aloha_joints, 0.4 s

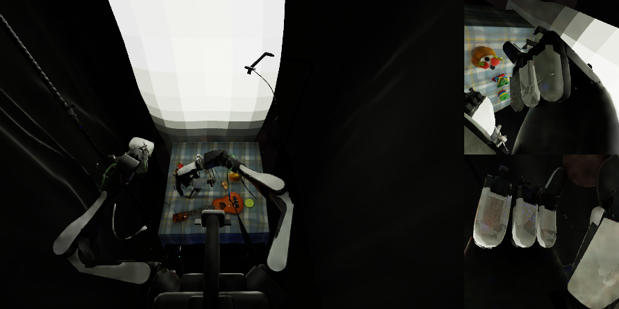R joints -14 -105 105 71 -50 -100, 349 131 115, -94 28 -22, -33 -90 28, 37, tips 41 105 71, 45 47 83, 26 79 3, 39 82 -12, 57 74 -22. L joints -16 -40 56 37 53 45, 456 316 199, -12 -6 -99, 99 0 -12, 54, tips 21 -112 82, 23 -37 89, 19 -76 14, 35 -76 4, 52 -75 -7. Camera -110 -32 1122, 55 -4 -83, -4 -100 2
[-0.273, -0.695, 0.980, 0.651, 0.927, 0.790, 0.58, 0.021, -0.112, 0.082, 0.023, -0.037, 0.089, 0.019, -0.076, 0.014, 0.035, -0.076, 0.004, 0.052, -0.075, -0.007, -0.237, -1.837, 1.827, 1.238, -0.876, -1.747, 0.40, 0.041, 0.105, 0.071, 0.045, 0.047, 0.083, 0.026, 0.079, 0.003, 0.039, 0.082, -0.012, 0.057, 0.074, -0.022]

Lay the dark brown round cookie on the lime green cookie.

[-0.375, -0.933, 1.118, 0.540, 1.164, 0.768, 0.64, 0.021, -0.112, 0.082, 0.023, -0.037, 0.089, 0.019, -0.076, 0.014, 0.035, -0.076, 0.004, 0.052, -0.075, -0.007, -0.247, -1.845, 1.899, 1.316, -0.929, -1.630, 0.23, 0.041, 0.106, 0.071, 0.045, 0.047, 0.083, 0.026, 0.079, 0.003, 0.039, 0.082, -0.012, 0.057, 0.074, -0.022]
